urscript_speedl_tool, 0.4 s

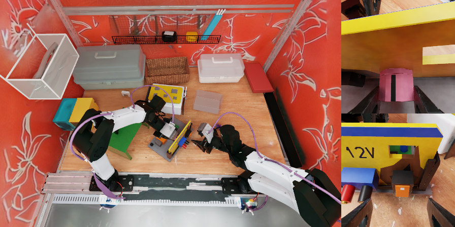R 109 765 323, -74 47 48, 55 0 84, 57. L 2 777 327, 68 68 -28, -55 21 -81, 33. Camera 845, -2 86 51, 100 2 0

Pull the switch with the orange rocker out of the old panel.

speedl(in_tool([0.008, 0.004, 0.035, -0.09, 0.03, 0.02]), a=5) # right
rq_move(97) # right
speedl(in_tool([0.000, 0.000, 0.000, 0.00, 0.00, 0.00]), a=5) # left
rq_move(255) # left
